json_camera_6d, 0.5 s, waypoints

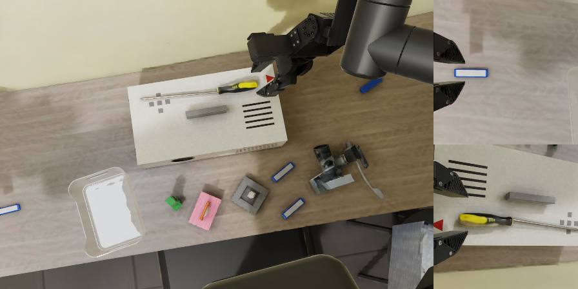R 99 -154 877, -40 24 89, -22 -96 16, 50. L -551 157 887, 17 12 98, 24 96 -16, 27. Camera 990, 0 -17 -99
{"right": {"position": [0.099, -0.154, 0.877], "rotation": [-0.891, 0.130, -0.434, -0.218, -0.963, 0.159], "gripper": 0.050}, "left": {"position": [-0.551, 0.157, 0.887], "rotation": [0.955, -0.263, -0.136, 0.241, 0.957, -0.159], "gripper": 0.027}}

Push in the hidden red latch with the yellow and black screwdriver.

{"right": {"position": [0.079, -0.152, 0.873], "rotation": [-0.887, 0.107, -0.449, -0.200, -0.966, 0.166], "gripper": 0.050}, "left": {"position": [-0.551, 0.157, 0.887], "rotation": [0.955, -0.263, -0.137, 0.241, 0.958, -0.158], "gripper": 0.028}}
